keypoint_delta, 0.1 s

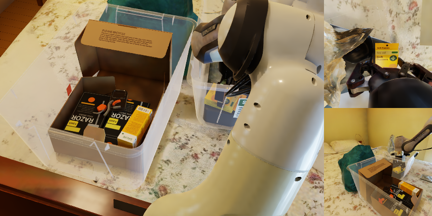R 205 844 785, 2 100 -8, -47 -6 -88, 88. Camera 936, 0 75 66, 100 0 0

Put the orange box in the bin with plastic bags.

R499427497499501497499498497
